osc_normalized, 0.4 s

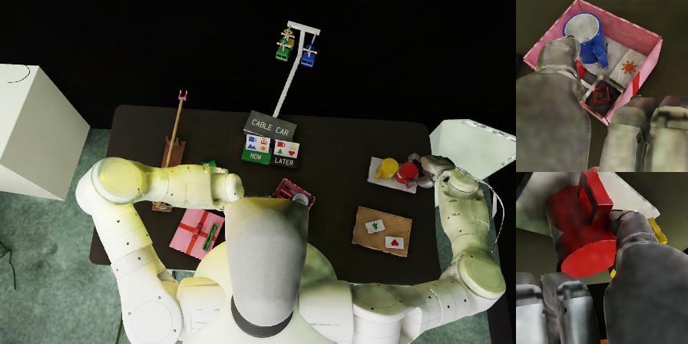R 473 -490 61, 10 35 -93, -96 27 0, 55, tips -37 -64 203, -35 -130 203, -16 -76 100, 4 -80 92, 22 -87 79. L 300 -9 130, 6 -94 -34, -58 25 -77, 75, tips -45 64 199, -44 152 197, -12 79 98, 5 80 91, 25 86 80. Camera 5 4 1310, 34 2 -94, 4 -100 -1

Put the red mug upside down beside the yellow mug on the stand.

[0.004, 0.003, 0.003, 0.000, -0.004, -0.003, -0.52, 0.000, 0.000, 0.000, 0.000, 0.000, 0.000, 0.000, 0.000, 0.000, 0.000, 0.000, 0.000, 0.000, 0.000, 0.000, 0.000, 0.000, 0.000, 0.000, 0.000, 0.000, -0.61, 0.000, 0.000, 0.000, 0.000, 0.000, 0.000, 0.000, 0.000, 0.000, 0.000, 0.000, 0.000, 0.000, 0.000, 0.000]
